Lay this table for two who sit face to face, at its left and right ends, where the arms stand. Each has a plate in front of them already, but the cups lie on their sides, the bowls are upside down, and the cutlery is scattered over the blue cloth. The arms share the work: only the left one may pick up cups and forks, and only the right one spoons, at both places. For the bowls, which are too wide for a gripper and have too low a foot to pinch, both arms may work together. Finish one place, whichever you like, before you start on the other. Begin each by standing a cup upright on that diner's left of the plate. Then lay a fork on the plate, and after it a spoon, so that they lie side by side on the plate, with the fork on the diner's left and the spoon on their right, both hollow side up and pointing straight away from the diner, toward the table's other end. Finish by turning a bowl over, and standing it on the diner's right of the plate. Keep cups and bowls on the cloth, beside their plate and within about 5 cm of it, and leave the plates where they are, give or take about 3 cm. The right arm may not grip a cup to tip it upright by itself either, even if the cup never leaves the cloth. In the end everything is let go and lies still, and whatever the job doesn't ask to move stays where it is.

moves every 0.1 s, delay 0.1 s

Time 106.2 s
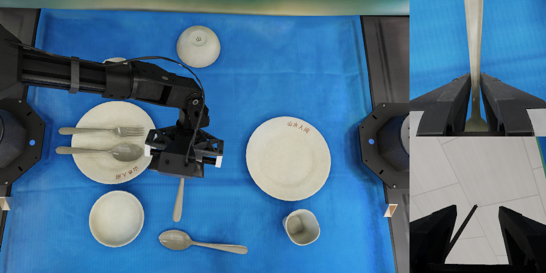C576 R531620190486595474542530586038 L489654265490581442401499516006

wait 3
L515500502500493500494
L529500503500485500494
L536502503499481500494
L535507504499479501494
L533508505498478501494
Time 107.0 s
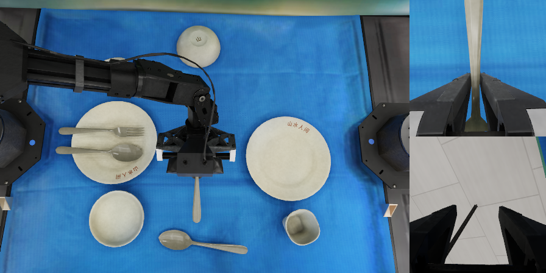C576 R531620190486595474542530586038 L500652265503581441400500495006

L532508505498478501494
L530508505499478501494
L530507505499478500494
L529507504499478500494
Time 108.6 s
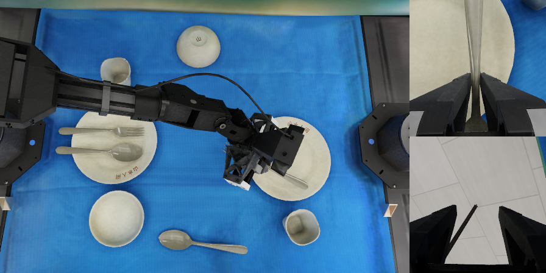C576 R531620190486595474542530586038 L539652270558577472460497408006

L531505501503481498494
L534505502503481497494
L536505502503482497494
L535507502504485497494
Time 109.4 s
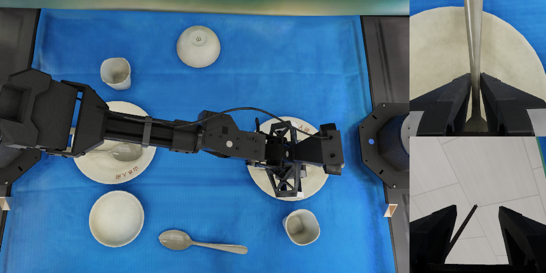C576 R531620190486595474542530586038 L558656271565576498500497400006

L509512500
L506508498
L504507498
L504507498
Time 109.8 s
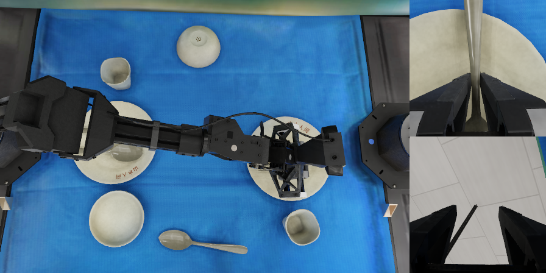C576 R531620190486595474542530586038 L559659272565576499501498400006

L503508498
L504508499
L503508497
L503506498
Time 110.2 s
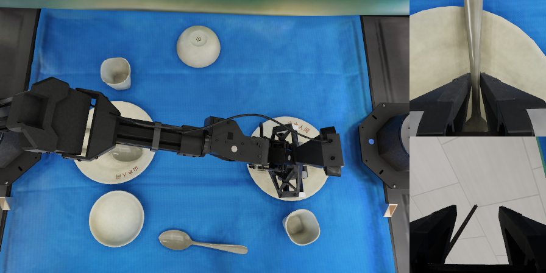C576 R531620190486595474542530586038 L560661272565576499501498400006

L503504497
L502503497
L502502497
L502502497
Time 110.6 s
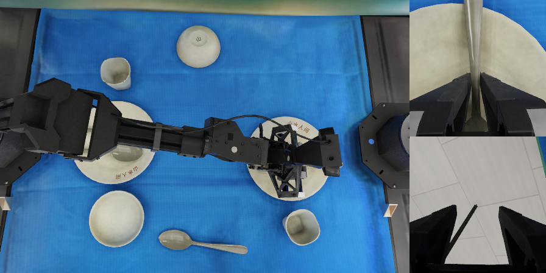C576 R531620190486595474542530586038 L560662272565576499501498400006

L503501497
L502502497
L501501499
hold
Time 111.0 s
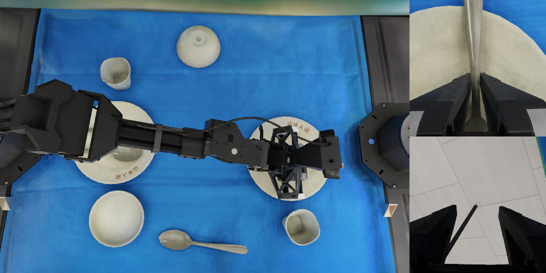C576 R531620190486595474542530586038 L560662271566575500500499400006

hold
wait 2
R492508511503498500500 L500500500500500501516
R484515521504497501500 L500500500500500501516
R485515520504497500500 L500499500500500500513
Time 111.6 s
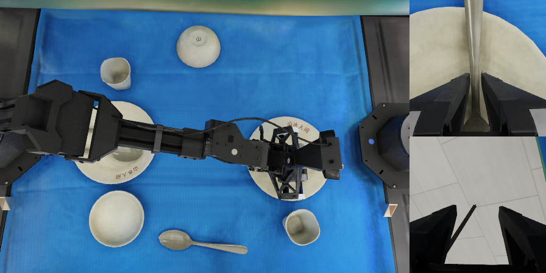C576 R530621192486596474539529588038 L560662271566575500500500400020

R481520525505498500500
R480524528507497500500
R478526530508496501500 L499499500
R477528532509495501500 L498498500
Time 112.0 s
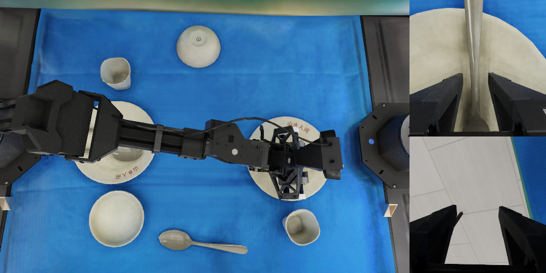C576 R524626200486597480534524591038 L560662271566575500500499400022

R476528533509495501500 L498496501
R478527532509495501500 L497494500
R477527534509495501500 L496489500
R477527533510495501500 L496482499
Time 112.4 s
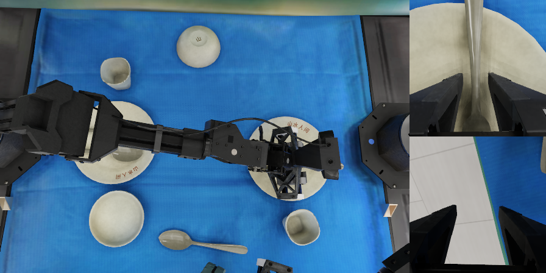C576 R516634209484598488527516595038 L559664271565576500500500400022

R477526533509495501500 L497475500
R478526532509495501500 L490471504500498498500
R476525533508495501500 L483470508500496498500
R479522530507496501500 L482470510501495498500
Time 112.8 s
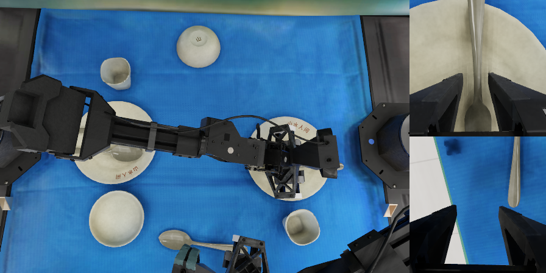C576 R509642219483599497520506598038 L556658272565576501502500400022

R480521529506497501500 L478475516502489497500
R479519527505498501500 L472483523502484496500
R485514520503498501500 L479487517503488497500
R490507513 L479490517504488497500
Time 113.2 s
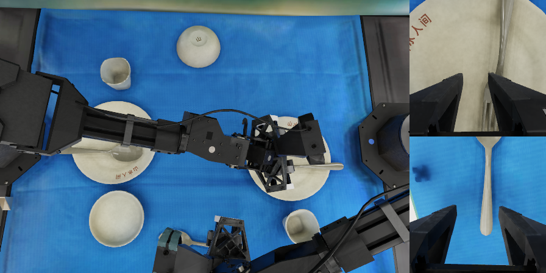C576 R503649227482598502516500599038 L548654279566574512518500402022

R494502506 L475492519504484497500
R498502503 L472493521505481497500
R498503503 L472492523506480497500
R498503503 L472493523506480497500
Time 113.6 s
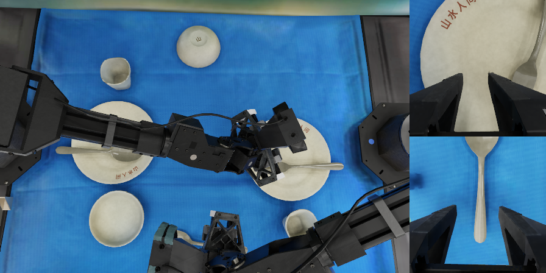C576 R503649228482598502516501599038 L541654285564572527538501408022

R498503503 L473494522506479497500
R498501504 L473495523506479498506
R498500503 L473495523506479498506
R499500502 L473494522505479498505
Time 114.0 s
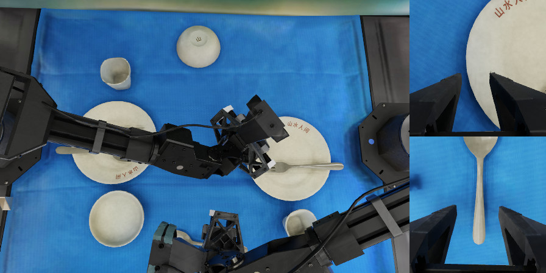C576 R502649228482598503516500599038 L531654293555568548564503423027

L472495523505478498500
L472494523505477497500
L472495522505478497500
L471497522505478498500
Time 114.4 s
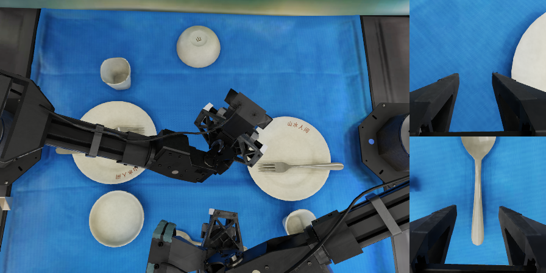C576 R502649229482598503516500599038 L522653300542564564582502443029

L470497524505477499500
L469498525505477499500
L467501526505477499500
L467502527505478499500
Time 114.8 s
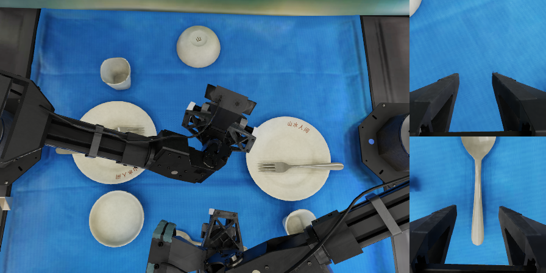C576 R502649229482598503516500599038 L515652306528561574593501464029

L468505527505480501500
L471505525504483501500
L479506518503489502500
L482506515503492503500
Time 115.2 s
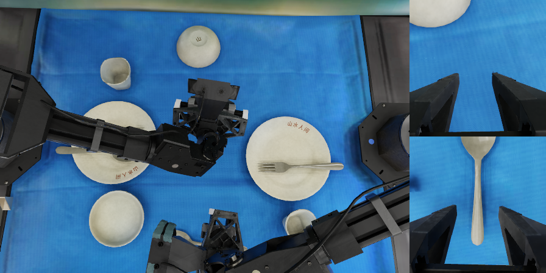C576 R502649229482598503516500599038 L506651313513558580599498485029

L483504514503493502500
L482505514503493502500
L483505515502493502500
L485503513502493502500
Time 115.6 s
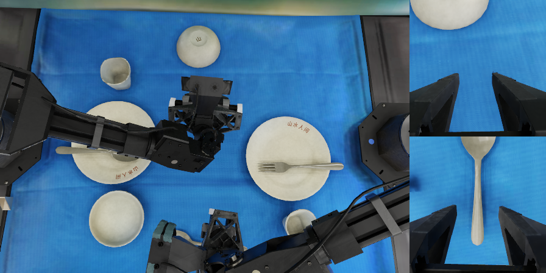C576 R502649229482598503516500599038 L503652315509558581600498490029

L486501513503494502500
L485502512502494502500
L486501512502494502500
L488501511502495501500
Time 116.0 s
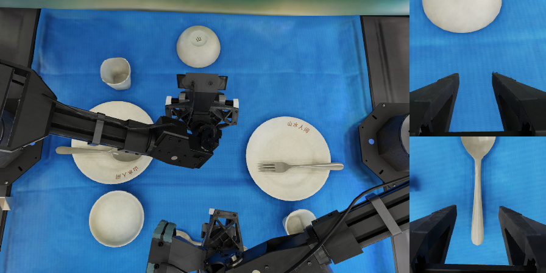C576 R502649229482598503516500599038 L501653317504558582600498496029

L490500509502497501500
L492499507502498502500
L493498506502498502500
L494499506502498501500
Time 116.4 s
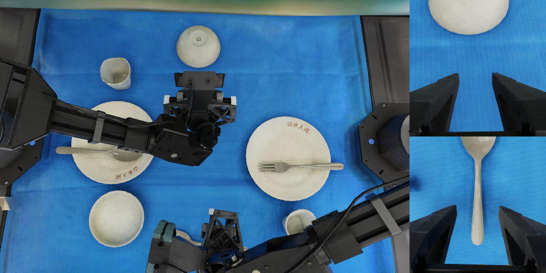C576 R502649229482598503516500599038 L500653318503558582600498497029

L494499506502498501500
L495499505
L497498504
L498499502
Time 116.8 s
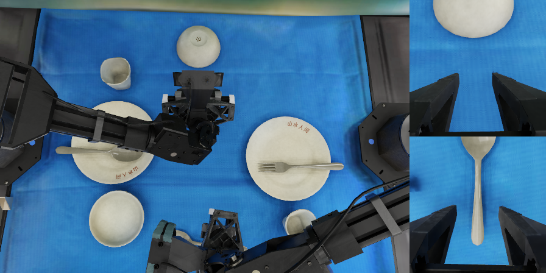C576 R502649229482598503516500599038 L498653319501556583600500499029

hold
hold
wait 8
R498507500
R498514499
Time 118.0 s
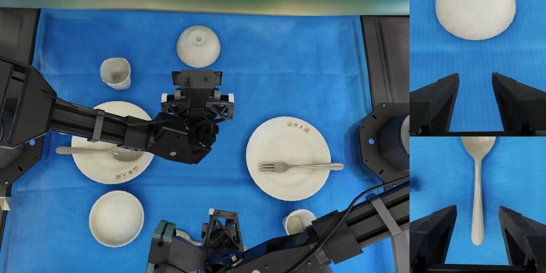C576 R502649229481598503516500599038 L498653319501556583600499499029

R498523500
R498527500
R500529502
R501530503
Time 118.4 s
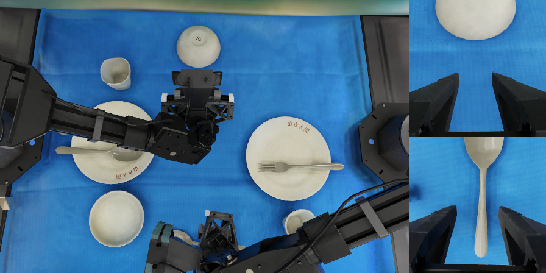C576 R500655228480598502515502599038 L498653319501556583600499499029

R502529504
R502526504
R502522505
R503521506502501498500
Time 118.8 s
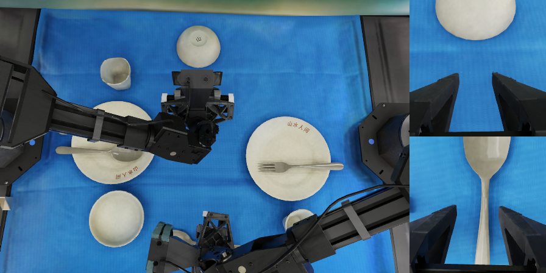C576 R499662227480598501515502599038 L498653319501556583600499499029

R503516506
R504513505
R504510505
R504508505
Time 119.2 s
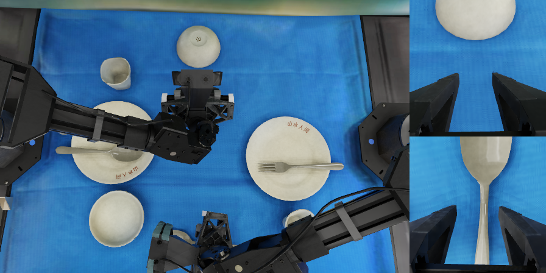C576 R499665227480598502515501599038 L498653319501556583600499499029

R504507505501500498486
R504508505501500498486
R504507504501500498492
R504507505
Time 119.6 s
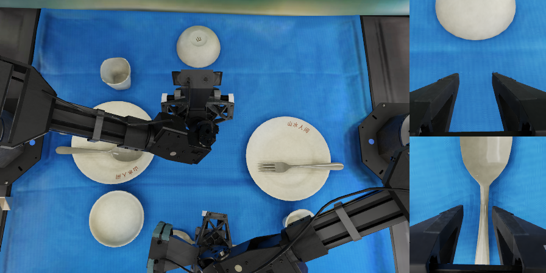C576 R499666228481598502515501599025 L498653319501556583600499499029

R503505504
R502503504
R502503503500501499475
R501502502500501500475
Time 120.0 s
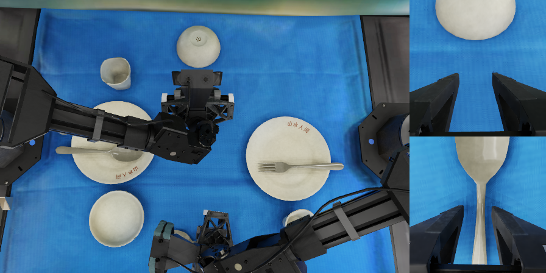C576 R500667228482598503516500599012 L498653319501556583600499499029

R499500501500501500488
R500500500500500500494
R500500500500500500494
R500500500500500500494
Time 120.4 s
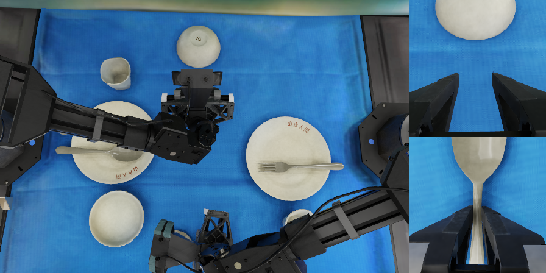C576 R500667228482598503516500599006 L498653319501556583600499499029

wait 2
R500496500
R500492500
R500483500
R499474500
R497464499
R494455496499499503494
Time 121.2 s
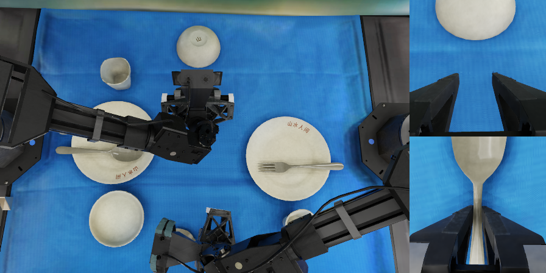C576 R502664230486599505516498599006 L498653319501556583600499499029

R492462495498499504494
R493474495498500504494
R493483496498500503494
R493484496499500503494
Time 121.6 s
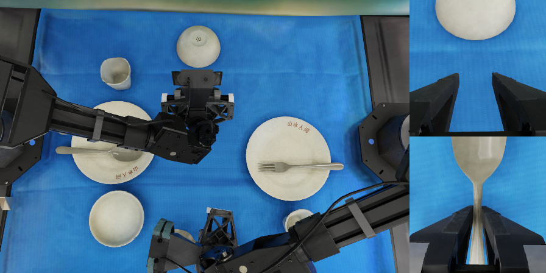C576 R502659230485599505516498599006 L498653319501556583600499499029

R493485496498500503494
R493486496498499504494
R495489497499499503494
R496492498
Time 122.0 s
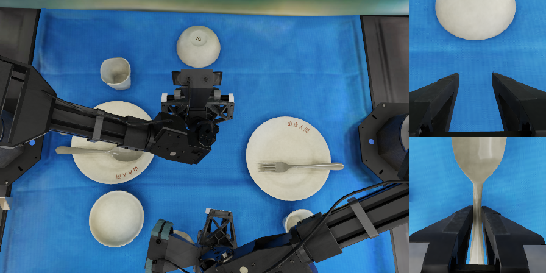C576 R501656229483599503516499599006 L498653319501556583600499499029

R499496498
R499497499
hold
hold
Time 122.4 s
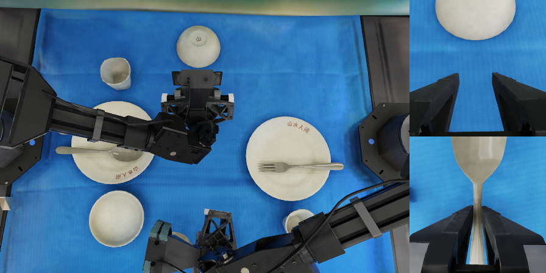C576 R500655229482598503516500599006 L498653319501556583600499499029

hold
R509487508
R517473516500499499494
R530468528
R538472537500499497494
R539484538500499497494
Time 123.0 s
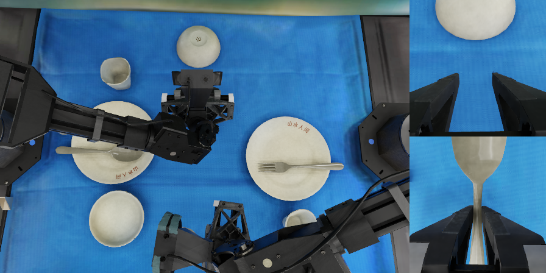C576 R507643235481598502513500599006 L498653319501556583600499499029

R537495535500499496494
R535503532501499496494
R536506531501499496494
R535508531500498496494
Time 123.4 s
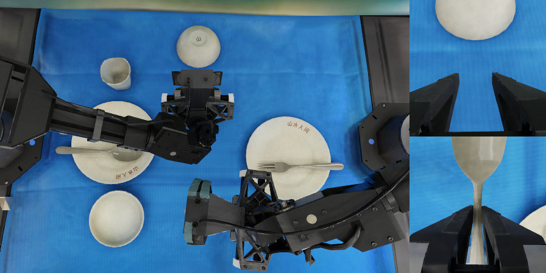C576 R519638247482598502511500599006 L498653319501556583600499499029

R535509531500499496494
R534510531500499496494
R536512531501499496494
R536512530500499495494
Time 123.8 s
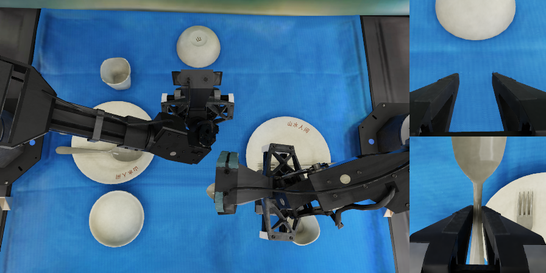C576 R529638257483599501507500600006 L498653319501556583600499499029

R536512530500499495494
R536513531500499495494
R536513531500499495494
R536518530500500495494
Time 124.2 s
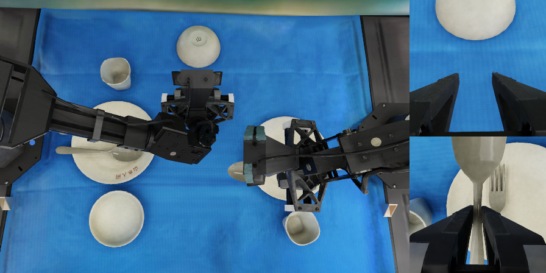C576 R540638268484599501504500600006 L498653319501556583600499499029

R536522528500500495494
R535525527500500494494
R532532525500500494494
R531538522500500494494
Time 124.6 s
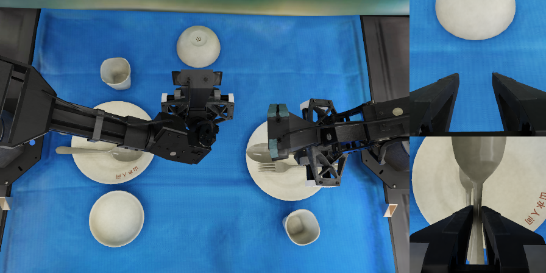C576 R549642278485599501502499600006 L498653319501556583600499499029

R526537517500500495494
R522536513500500495494
R519535509499501494494
R517532507499501494494
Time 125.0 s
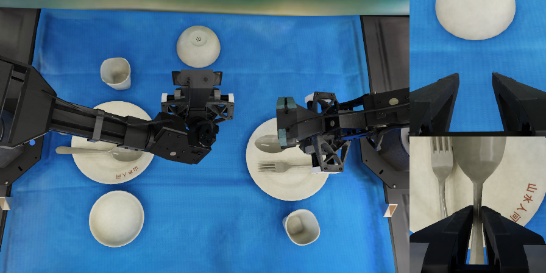C576 R554650283485599501501499600006 L498653319501556583600499499029

R515530504499501494494
R514528502499501494494
R513526501499501494494
R513521500499501494494
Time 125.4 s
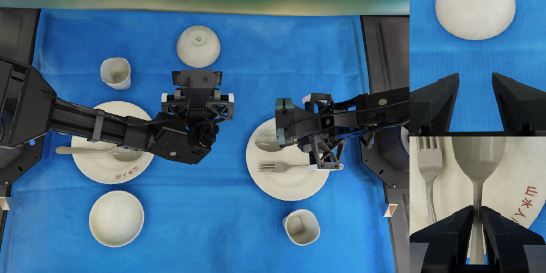C576 R555656284485599501501499600006 L498653319501556583600499499029

R513520500499501494494
R512520500500501494494
R513521500500502494494
R512521499499501494494
